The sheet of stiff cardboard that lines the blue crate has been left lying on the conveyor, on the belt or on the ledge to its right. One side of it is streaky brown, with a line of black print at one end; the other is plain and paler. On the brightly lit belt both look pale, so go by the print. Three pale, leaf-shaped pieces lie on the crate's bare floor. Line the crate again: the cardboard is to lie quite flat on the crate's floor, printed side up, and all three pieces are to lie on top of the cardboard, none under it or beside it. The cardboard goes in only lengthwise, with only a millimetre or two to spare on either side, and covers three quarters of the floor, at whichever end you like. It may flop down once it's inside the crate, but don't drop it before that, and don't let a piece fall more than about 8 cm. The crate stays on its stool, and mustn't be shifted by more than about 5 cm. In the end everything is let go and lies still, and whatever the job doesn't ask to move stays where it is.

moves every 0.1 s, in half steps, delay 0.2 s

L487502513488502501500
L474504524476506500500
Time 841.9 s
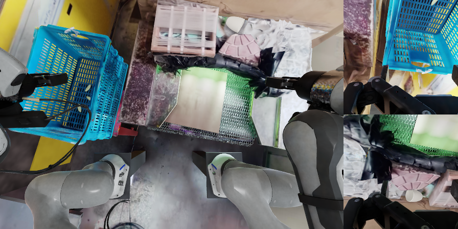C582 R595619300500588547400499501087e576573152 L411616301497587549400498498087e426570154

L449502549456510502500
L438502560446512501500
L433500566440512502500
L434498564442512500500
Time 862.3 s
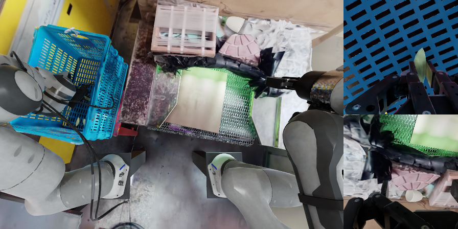C582 R595619300500588547400499501087e576573152 L376733308514599491433503425019e407572269

L509500408479552490490
L508496412479552492490
L510492413479550492490
L511494411479550492490
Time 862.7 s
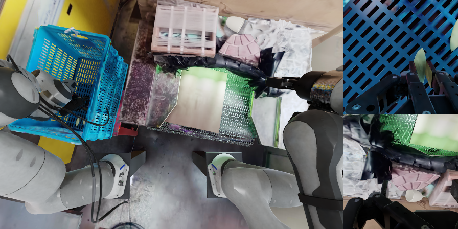C582 R595619300500588547400499501087e576573152 L378733290514595471411500455019e409570267

L508504420481546492490
L506512432485540493490
L501526464490522497490
L499536488498506500490
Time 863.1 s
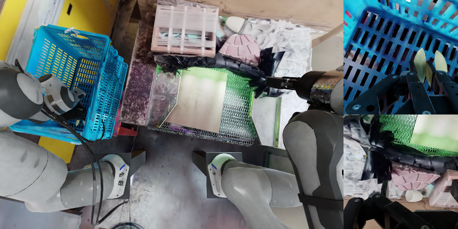C582 R595619300500588547400499501087e576573152 L380733274508589455401503488019e411570268

L498530504
L500520502
L498506502
hold
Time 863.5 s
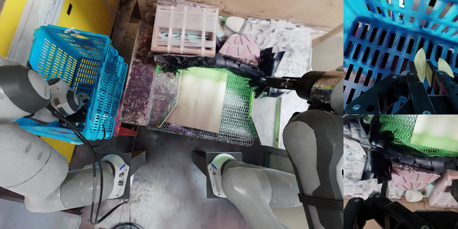C582 R595619300500588547400499501087e576573152 L380739272507588453401502490019e410574271

hold
hold
L500500500500500500518
L500500500500500500518
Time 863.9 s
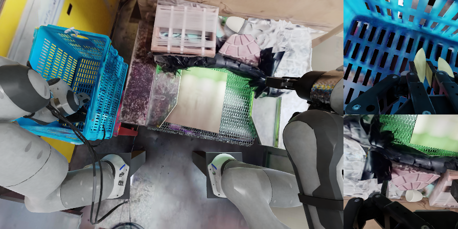C582 R595619300500588547400499501087e576573152 L380739272507588453401503490019e410574271

L502482502500500500518
L502464504500500500510
L503430532510504505500
L502410558519506510500
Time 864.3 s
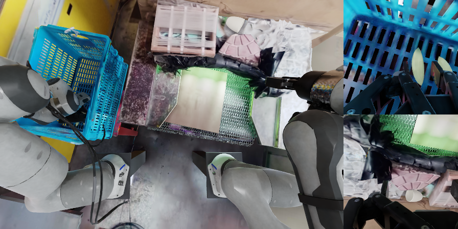C582 R595619300500588547400499501087e576573152 L380737273507588454401503490037e411571268

L511400579529510513500
L512404582535512515500
R513504493504492502500 L514396566536512505525
R528510485506484503500 L520384544533512493525
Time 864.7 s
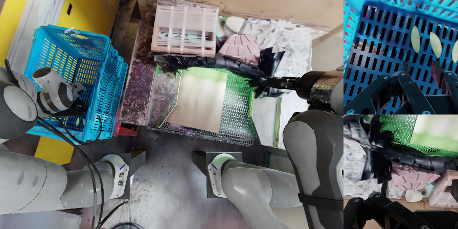C582 R595619300500588547400499501087e577574151 L381717290497596473400496497037e416558251

R549518473511474507500 L518368518530514483522
R560524465513466507500 L524366504528514479512
R566526464515462509500 L534370497528514477500
R566524464515462509500 L538372502529516475500
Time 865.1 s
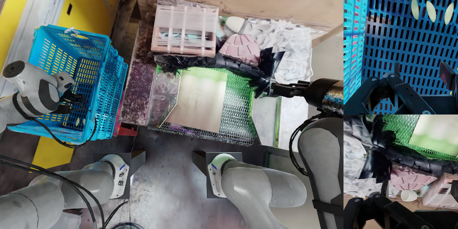C582 R603622296488585551401496484087e581579147 L385691297504600496400504507062e417548221

R564522466513464507500 L556382505531518473500
R566522464513464507500 L571390509533518473500
R564522464513462507500 L597416513518500500500
R566522464513462509500 L609434516502482524500
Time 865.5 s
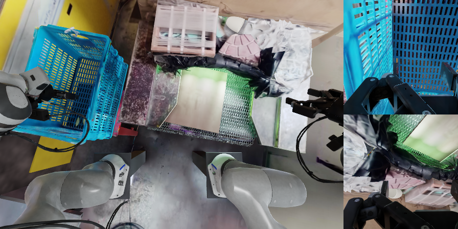C582 R617627288469578554410494457087e589587143 L396665300523596518404519522061e420549191

R566522464513462509500 L626460522492474537500
R568522464513464509500 L624476524495476534500
R568524464513464507500 L621492520497478532500
R570524464513462507500 L627494520497478532500
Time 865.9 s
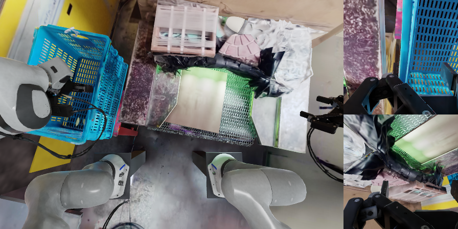C582 R630632280450570551425494434087e602591143 L420655304502598519400500508061e427553179

R568524466513464507500 L627502518501480528500
R568522466511464507500 L627504516505482527500
R547516474508474505500 L623510512527492515500
R532508483506484505500 L626514510542502504500
